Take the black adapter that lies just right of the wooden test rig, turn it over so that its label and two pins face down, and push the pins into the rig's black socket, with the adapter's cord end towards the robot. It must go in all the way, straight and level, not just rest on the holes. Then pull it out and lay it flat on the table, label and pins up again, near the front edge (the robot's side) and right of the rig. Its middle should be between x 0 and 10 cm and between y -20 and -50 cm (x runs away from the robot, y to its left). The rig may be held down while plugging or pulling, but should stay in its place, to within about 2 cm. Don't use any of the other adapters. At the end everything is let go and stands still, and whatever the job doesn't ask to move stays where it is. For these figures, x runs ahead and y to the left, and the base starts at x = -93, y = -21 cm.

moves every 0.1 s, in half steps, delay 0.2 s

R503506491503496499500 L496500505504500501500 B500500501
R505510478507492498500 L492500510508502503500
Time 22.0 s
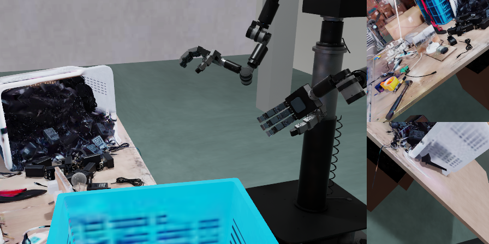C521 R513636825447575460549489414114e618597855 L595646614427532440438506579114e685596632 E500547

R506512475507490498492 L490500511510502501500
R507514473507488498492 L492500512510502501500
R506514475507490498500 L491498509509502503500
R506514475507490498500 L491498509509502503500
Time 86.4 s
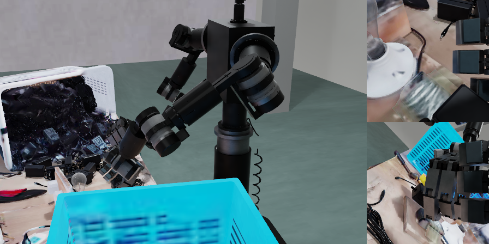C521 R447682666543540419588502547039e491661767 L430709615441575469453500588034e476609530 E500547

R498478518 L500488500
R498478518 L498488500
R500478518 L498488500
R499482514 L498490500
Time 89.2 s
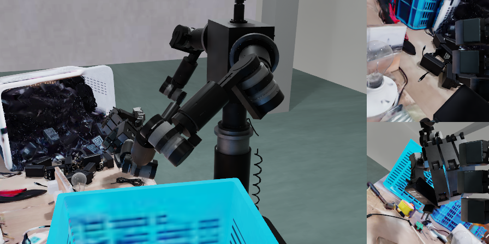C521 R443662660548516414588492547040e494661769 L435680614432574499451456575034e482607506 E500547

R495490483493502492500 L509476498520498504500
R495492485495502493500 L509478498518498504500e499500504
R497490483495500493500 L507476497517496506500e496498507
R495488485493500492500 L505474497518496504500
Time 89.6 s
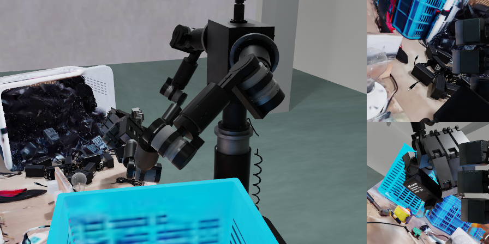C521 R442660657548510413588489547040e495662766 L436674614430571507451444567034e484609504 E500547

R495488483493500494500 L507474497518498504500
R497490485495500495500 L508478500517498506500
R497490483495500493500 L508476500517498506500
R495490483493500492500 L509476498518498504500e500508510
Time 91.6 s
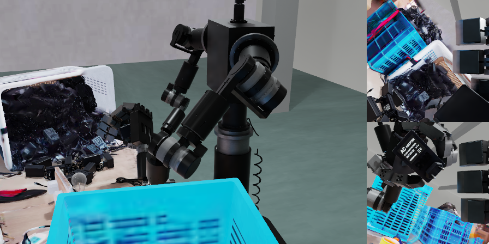C521 R438652642547486413585480549040e498664749 L442651612418546534459411521034e486622513 E500547

R502496492 L502492500506498501500
R502494492 L502492498504498501500
R504496493 L502494498504500501500
R503496495 L502492500504500501500
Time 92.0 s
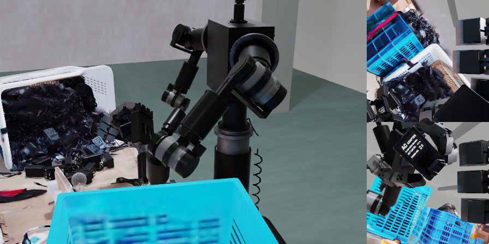C521 R439651640547485413585480549040e498664748 L442649612417543535460410517034e486622515 E500547

R501498496 L502494500504500501500
R501498496498502498500 L502496500
R501498494 L502496500504500501500
R501496494 L500494500
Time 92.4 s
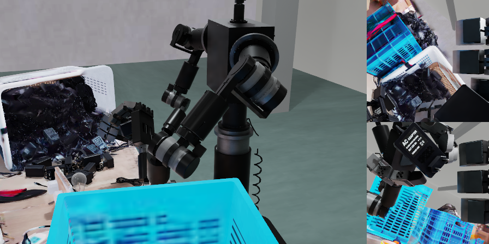C521 R439650639546485413585480549040e498664747 L443648612417542536461409514034e486623515 E500547

R500496498 L502496500
R500496498 L502498500502500502500
R503498496
R503498496 L500498500
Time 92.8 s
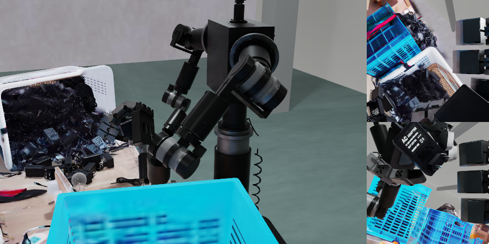C521 R439650638546484412585479548040e499664746 L443647612416540537461409512034e486624516 E500547

R501498496
R501498496
R503498496 L500498500502498500500
R503498496 L502498500e494496509
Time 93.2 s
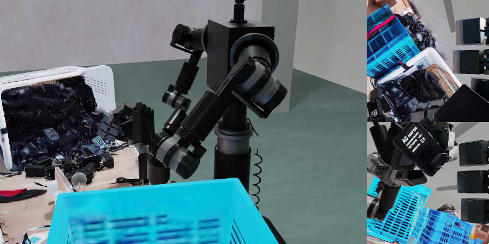C521 R440650638546484413585479548040e499664745 L443647612416540537462408512034e486624516 E500547

R501498496 L502498500e494492507
L498496500
hold
hold
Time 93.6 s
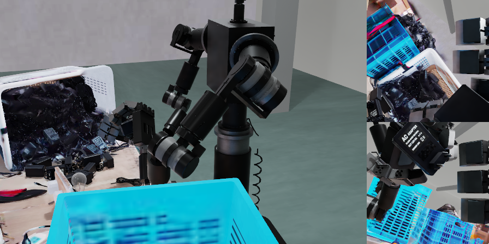C521 R440650637546484412585479548040e499664744 L443647612416539537462408511034e486624517 E500547

hold
hold
hold
R496500491
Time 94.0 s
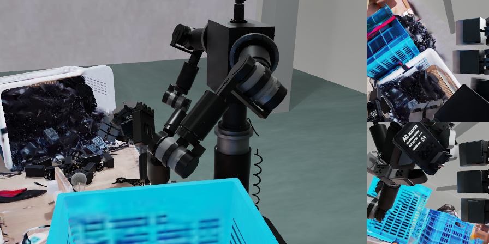C521 R440650637546484412585479548040e499664744 L443647612416539537462408511034e486624517 E500547

R490500479
R492500482
R494500480
R491500476
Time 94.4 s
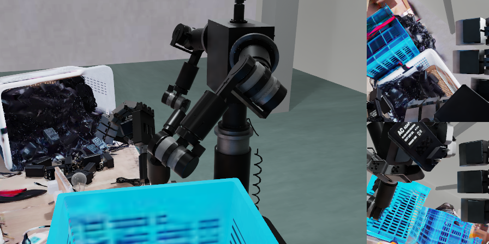C521 R438650634545484412585479548040e498664741 L443647612416539537462408511034e485624517 E500547

R489500475
R491500476
R493498476498502500500
R495498485
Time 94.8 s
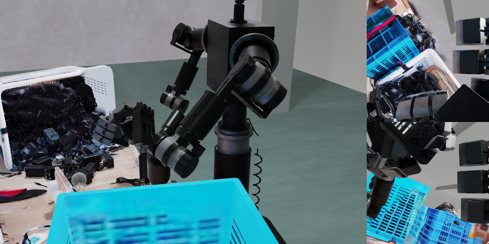C521 R436651630545484412585479548040e497663736 L443647612416539537462408511034e485624517 E500547

R501496486
R504496482
R504496482
R503494484
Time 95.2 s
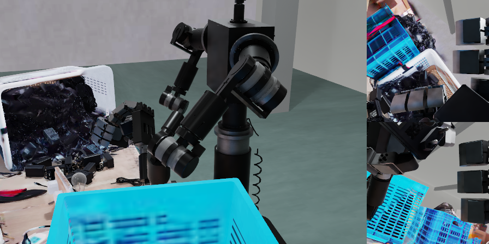C521 R436650626544483412586479547040e496662731 L443647612416539537462408511034e485624517 E500547

R503496486
R503496486
R502496488
R504496491
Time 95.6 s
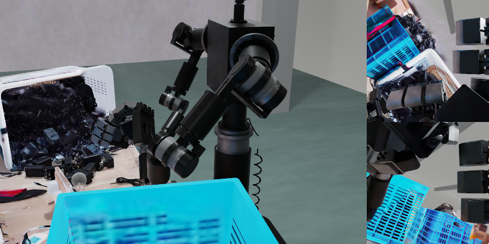C521 R436650623544483412586479547040e496661728 L443647612416539537462408511034e485624517 E500547

R504496493
R504496493
R502498492
R502498492
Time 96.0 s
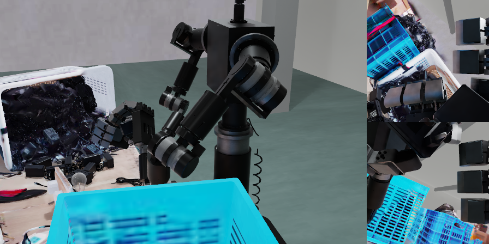C521 R437649621544483412586479547040e497661726 L443647612416539537462408511034e485624517 E500547

R503496495
R503496495
R501498494
R501498496
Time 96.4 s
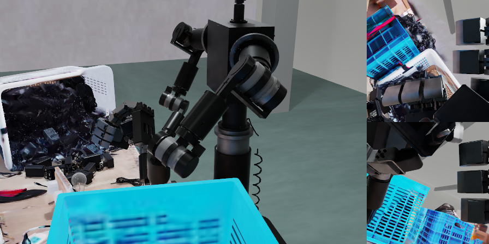C521 R438649619544483412586479547040e497660725 L443647612416539537462408511034e485624517 E500547

R503498496
R503498495
R501498496
R500498498
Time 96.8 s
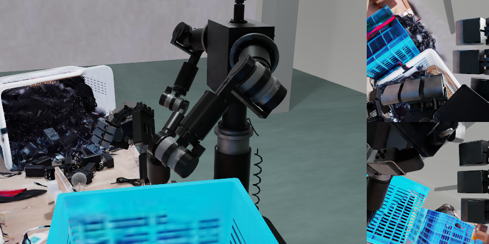C521 R438648618544483412586479547040e497660724 L443647612416539537462408511034e485624517 E500547

R503498496
R503498496
R501498496
R501498496
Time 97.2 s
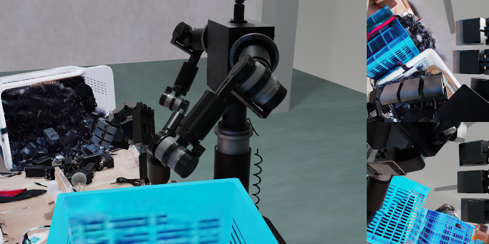C521 R438648618544483412586479547040e497660723 L443647612416539537462408511034e485624517 E500547

R501498494
R501498496
R502498498500500498469
R502500498500500498469
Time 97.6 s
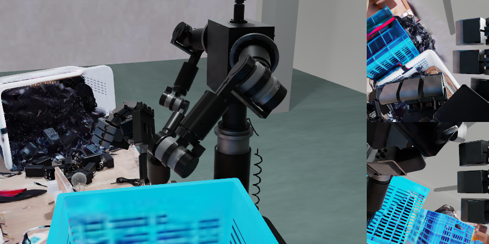C521 R438648617544482412586479547040e497659723 L443647612415539537462408510034e485624517 E500547

hold
hold
R500498500500500500505
R500498500500500500505
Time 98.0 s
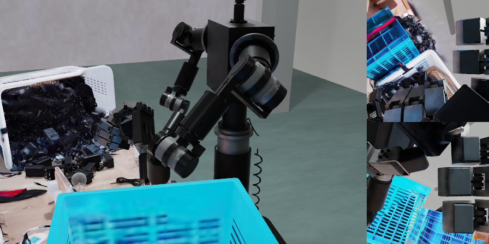C521 R439648617544483412585478547005e498660723 L443647612415539536462408510034e485624517 E500547

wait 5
L500500500500500500540
L500500500500500500540
L500498500500500500510
hold
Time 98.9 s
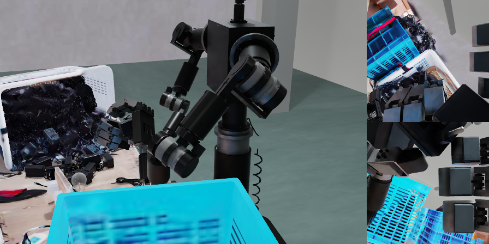C521 R439648616544483412586478547006e498660723 L443647612416539537462408510069e485624517 E500547

hold
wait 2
L509496496
L518492492
R500500502502500502500 L520490490
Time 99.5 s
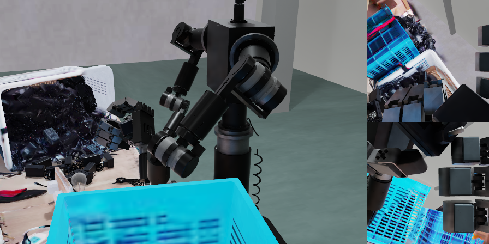C521 R439648616544483412586478547006e498660723 L443647612416539537462408510073e485623517 E500547

R499502504 L523488488
R500502502 L523488488
R500504502504498503500 L523490488
R499502504 L520490490
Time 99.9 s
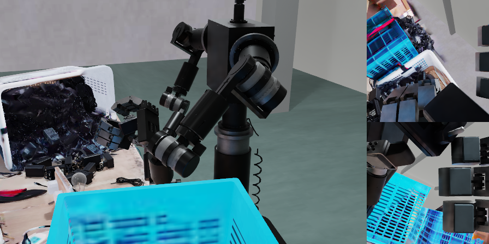C521 R439648617544484412586478547006e497660723 L448644610416539537462408510073e486622513 E500547

R498506508505500503500 L519492488
R500510510507500506500 L522492484
R499512512507498506500 L522492482
R498510510507498506500 L522494484
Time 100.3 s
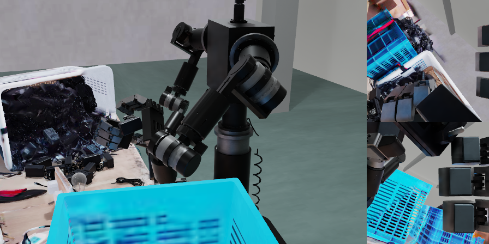C521 R439649618545487412586479547006e497660725 L453643607416539537462408510073e487620509 E500547

R498512510507498508500 L522494484
R499512512509498508500 L520494482
R500510510507498506500 L517494485
R498510510505498505500 L517494485
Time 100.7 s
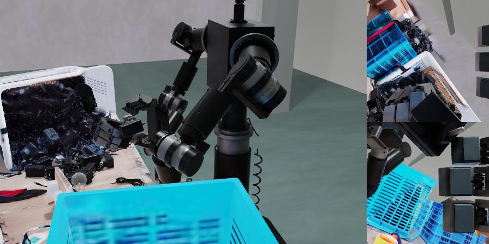C521 R439652620547494412586480547006e495661729 L457641604416539537462408510073e488619506 E500547

R498510510507498506500 L518494483
R499512512509498506500 L520494482
R499512512509498506500 L520496482
R498512512509498506500 L520496482
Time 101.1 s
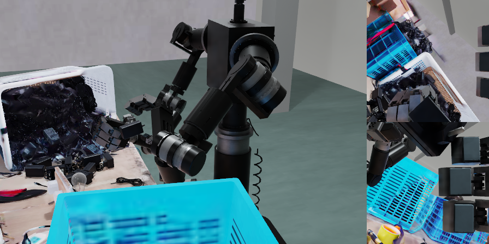C521 R438653622548500412586482547006e493662734 L461640600416539537462408510073e489617502 E500547

R498512512507498508500 L521494480
R499512512507498508500 L521496480
R500510510507498506500 L518496483
R499514514511498508500 L515496485
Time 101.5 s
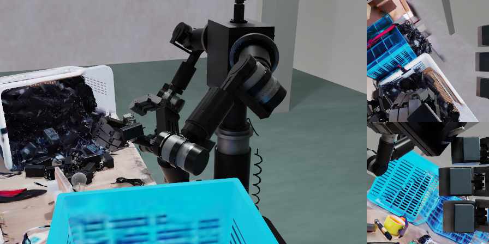C521 R438656624550508414586483548006e491662738 L466639596416539537462408511073e491616498 E500547

R498518518514498511500 L515496485
R498520520514496511500 L517496485
R498520520512496511500 L517496485
R497516516511498508500 L513496488
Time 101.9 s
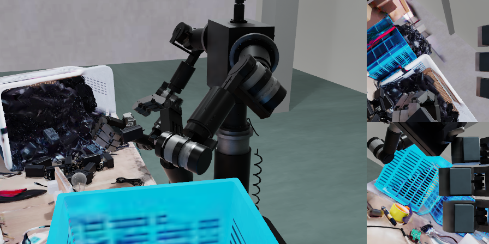C521 R438659627550518415586485548006e488662744 L469639593416539537462408511073e492615496 E500547

R497516516511498508500 L505498495
R498518518512496511500
R498520520514496511500
R498520520514498511500
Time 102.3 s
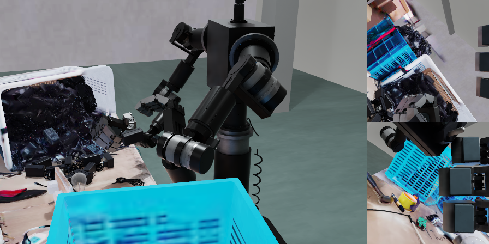C521 R438663631551528418586487549006e486662750 L471638591416539537462408511073e493614494 E500547

R499516516511498508500
R499514516511496508500
R498518518512496511500
R496520520512498511500
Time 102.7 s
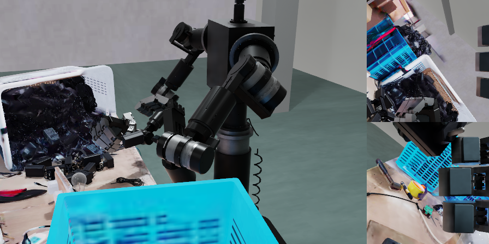C521 R438667634550539423586488550006e483661755 L471638591416539537462408511073e493614494 E500547

R498520520514498511500
R499516516511498508500
R497516516511496508500
R498518518512496511500
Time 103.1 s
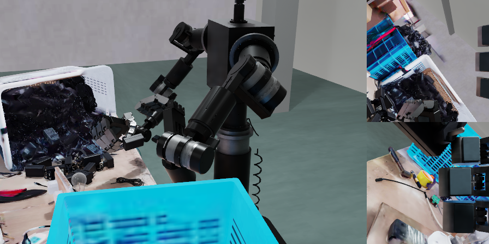C521 R437671638548549427586490550006e480659761 L471638591416539537462408511073e493614494 E500547

R496520520514496513500e497494522
R498520520514496511500
R499516516511498508500
R499516516511498508500
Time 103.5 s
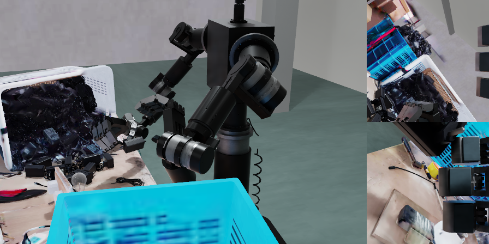C521 R437675641546559434585492553006e478658765 L471638591416539537462408511073e493614494 E500547

R498518518512498511500
R496520520512496511500
R497520522514496511500
R499514516511498508500
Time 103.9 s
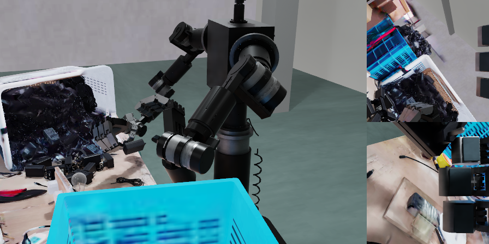C521 R437678645543567440584494553006e477656769 L471638591416539537462408511073e493614494 E500547

R497516516511498508500
R498520518512496511500
R498520520512496511500
R496518520514498511500e502494519
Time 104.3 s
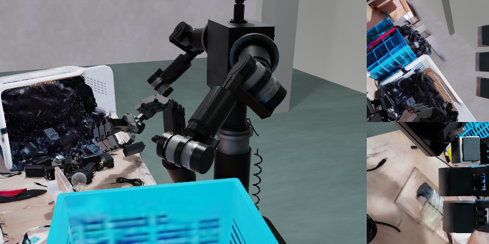C521 R436682648539575447583495555006e475654773 L471638591416539537462408511073e493614494 E500547

R497514516511498508500e505496513
R499518516510498510500
R498520520512496511500
R497520522514496511500
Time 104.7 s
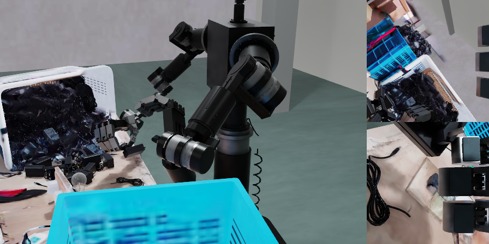C521 R436686652535582454583496556006e475652776 L471638591416539537462408511073e493614494 E500547

R498520520514498511500
R499514516511498508500
R499514516511496508500
R496518518512496511500
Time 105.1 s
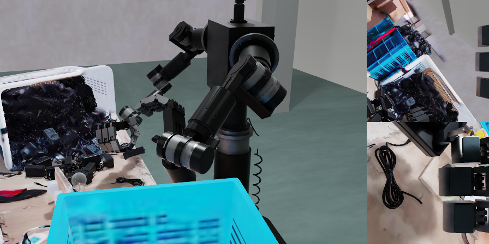C521 R436690656529588463582497558006e473650780 L471638591416539537462408511073e493614494 E500547

R496520520514498511500e505496513
R497520522514498511500e507496514
R499518516510498510500
R499516516511496508500
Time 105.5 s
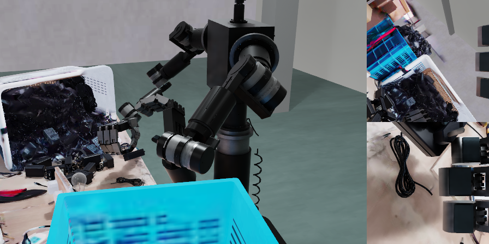C521 R436694659523593472580498560006e472649783 L471638591416539537462408511073e493614494 E500547

R498518520512496511500
R495520522514496511500
R498520520514496511500
R497514516508498510500e507498508
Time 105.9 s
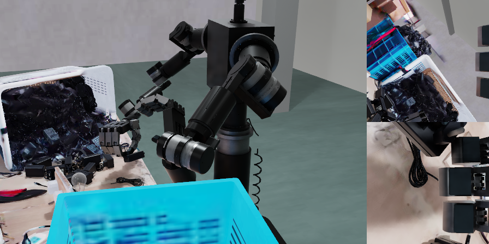C521 R435697663517597480579498562006e472647785 L471638591416539537462408511073e493614494 E500547

R499514516509498508500e509500508
R498520520514498511500
R498522520514496511500
R495520522514496511500
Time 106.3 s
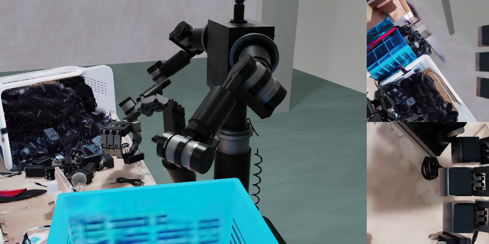C521 R435701666511599489578499563006e472646787 L471638591416539537462408511073e493614494 E500547

R497514516511498508500
R497516516509498508500
R498520518510498510500e507500506
R498520518512498511500e509502506
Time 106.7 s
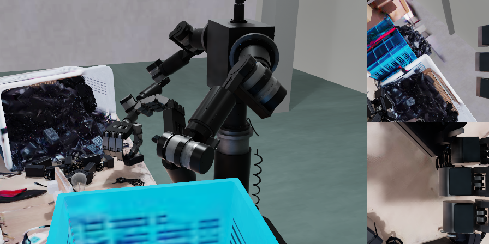C521 R435705669504600497576499565006e471644789 L471638591416539537462408511073e493614494 E500547

R499520516512496509500
R497516514509498508500
R496514509505500505500
R501516506
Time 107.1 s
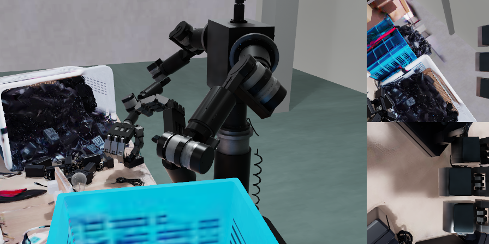C521 R435709672497600505575498566006e471644790 L471638591416539537462408511073e493614494 E500547

R501516504502498502500
R499516504
R500514502502500500500e514512493
R500512502e513510495
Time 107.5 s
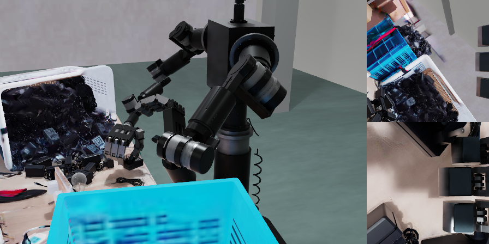C521 R434713674495600508575499566006e472644790 L471638591416539537462408511073e493614494 E500547

R499510504503498503500
R501508504
R500508502
R500508502
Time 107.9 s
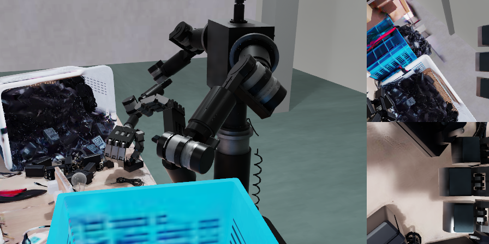C521 R434715674495599509575498567006e473646788 L471638591416539537462408511073e493614494 E500547

R500508500
R500506502
R500506502
R500506502e511508496
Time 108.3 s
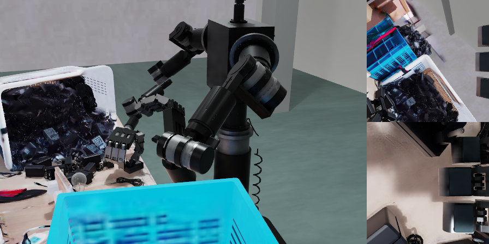C521 R434717675495599509574498567006e474647788 L471638591416539537462408511073e493614494 E500547

R500504500e511506496
R502506500
R502504502
R500504502
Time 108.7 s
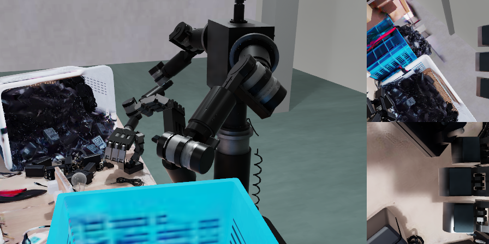C521 R434718674495599509574498567006e475648787 L471638591416539537462408511073e493614494 E500547

R500506500
R500504500
hold
R500504502
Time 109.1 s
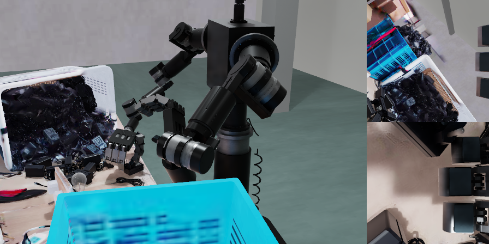C521 R434719674495599509574498567006e475648786 L471638591416539537462408511073e493614494 E500547

R500504502
R500504500
hold
hold
